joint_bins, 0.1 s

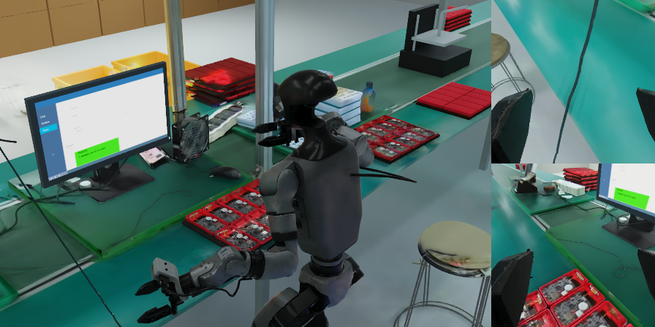R joints -23 -47 -18 -51 82 55 6, 242 -38 267, 53 84 -11, 85 -53 -1, 80. L joints 15 17 78 -16 -28 45 -8, 64 512 85, 49 79 -37, 85 -52 4, 80. Camera -796 1013 958, 64 -61 -47, -69 -72 0

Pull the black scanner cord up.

126 128 130 129 127 128 128 255 126 129 127 130 129 126 129 255
